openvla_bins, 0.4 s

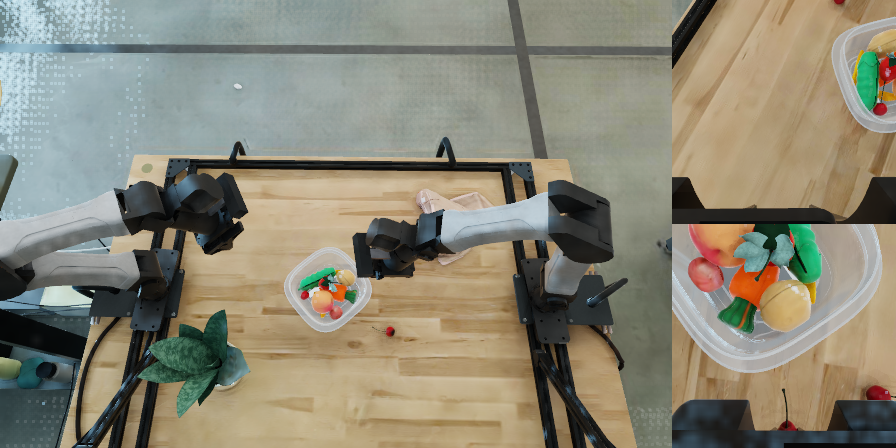R 137 114 1035, -35 41 84, -11 -91 39, 15. L -251 33 974, 46 16 87, 42 82 -38, 45. Camera 1035, -1 -42 -91

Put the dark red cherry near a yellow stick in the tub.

65 112 100 129 82 43 0 128 128 128 128 128 128 154
